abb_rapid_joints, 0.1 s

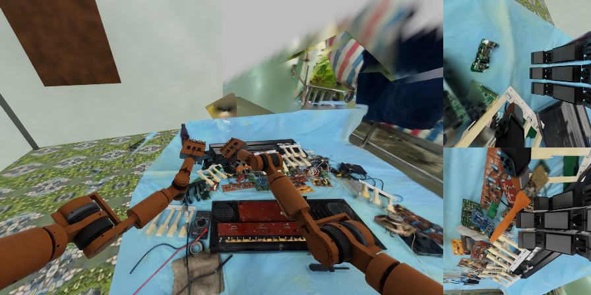R joints 159 -108 -90 -32 -1 28 -39, 759 -86 68, -19 -49 -85, -87 48 -8, 13, tips -138 -57 126, -143 -99 116, -84 -96 111, -64 -122 100. L joints -144 -98 -47 31 -101 27 -99, 814 129 50, -10 7 -99, 72 69 -3, 49, tips -133 61 128, -145 117 126, -119 142 126, -94 166 116. Torso joints 358. Base. Camera 79 0 609, 86 0 -50, 0 -100 -1
T_ROB_R: MoveAbsJ [158.8,-108.2,-90.5,-32.3,-1.0,28.5,-39.4], vmax, fine, tool0;
T_ROB_R: g_MoveTo 12.7;
T_ROB_R: Set_thumb [-137.7,-56.8,126.1];
T_ROB_R: Set_index [-142.9,-99.0,116.4];
T_ROB_R: Set_middle [-83.8,-96.1,111.1];
T_ROB_R: Set_ring [-63.6,-121.5,99.6];
T_ROB_L: MoveAbsJ [-144.1,-97.9,-47.1,30.8,-101.5,26.7,-99.0], vmax, fine, tool0;
T_ROB_L: g_MoveTo 49.2;
T_ROB_L: Set_thumb [-132.8,60.6,128.1];
T_ROB_L: Set_index [-145.3,116.9,126.2];
T_ROB_L: Set_middle [-118.5,141.5,125.8];
T_ROB_L: Set_ring [-93.7,166.3,116.1];
Set_torso [358.4];
Set_base [0.0,0.0,0.0];

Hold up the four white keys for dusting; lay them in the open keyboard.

T_ROB_R: MoveAbsJ [159.0,-108.3,-90.3,-32.3,-1.8,28.5,-38.8], vmax, fine, tool0;
T_ROB_R: g_MoveTo 10.6;
T_ROB_R: Set_thumb [-137.8,-57.5,125.3];
T_ROB_R: Set_index [-142.9,-99.1,116.8];
T_ROB_R: Set_middle [-83.7,-95.9,111.0];
T_ROB_R: Set_ring [-63.4,-121.3,99.5];
T_ROB_L: g_MoveTo 48.6;
T_ROB_L: Set_thumb [-132.4,60.7,128.1];
T_ROB_L: Set_index [-144.7,116.2,126.1];
T_ROB_L: Set_middle [-118.7,141.7,125.8];
T_ROB_L: Set_ring [-93.0,165.6,116.1];
Set_base [-0.1,-0.1,0.0];
